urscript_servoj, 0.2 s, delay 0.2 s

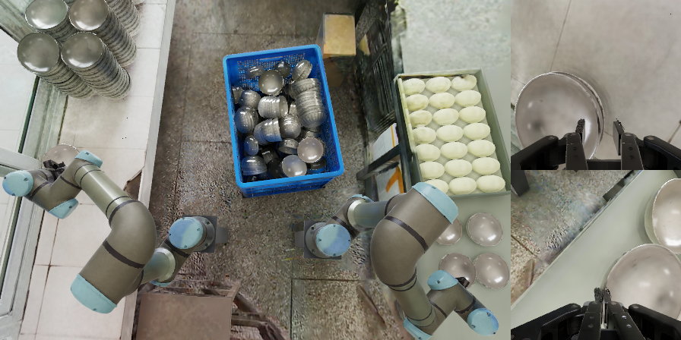R joints -44 -84 126 -133 -70 2, -141 -746 101, 24 -25 -94, 66 -66 35, 4. L joints 148 -90 116 -137 -96 -56, 197 789 222, 26 23 -94, -87 -37 -33, 37. Camera -6 -14 1343, 23 3 -97, 5 -100 -2
servoj([-0.7674, -1.4681, 2.1961, -2.3175, -1.2302, 0.0346]) # right
rq_move(243) # right
servoj([2.5756, -1.5643, 2.0233, -2.3910, -1.6721, -0.9858]) # left
rq_move(149) # left

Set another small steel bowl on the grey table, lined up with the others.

servoj([-0.7660, -1.3794, 2.2378, -2.4448, -1.2297, 0.0358]) # right
rq_move(255) # right
servoj([2.5745, -1.5519, 2.0310, -2.4116, -1.6718, -0.9869]) # left
rq_move(254) # left
